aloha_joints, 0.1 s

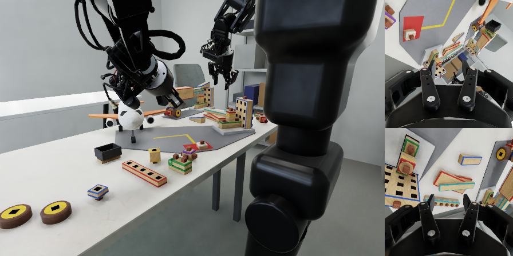R joints 125 -4 -58 93 -92 41 15, 395 -239 196, 30 -39 -87, 95 3 31, 56. L joints -80 56 41 -106 -26 -28 -13, 319 134 193, 37 -80 -47, 79 0 61, 50. Camera -131 587 296, 62 -73 -29, -77 -64 0
[-1.396, 0.978, 0.719, -1.844, -0.457, -0.483, -0.221, 0.57, 2.190, -0.072, -1.021, 1.616, -1.600, 0.708, 0.265, 0.64]

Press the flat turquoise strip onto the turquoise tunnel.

[-1.396, 0.978, 0.719, -1.844, -0.457, -0.483, -0.221, 0.59, 2.228, -0.072, -1.076, 1.681, -1.714, 0.679, 0.214, 0.65]
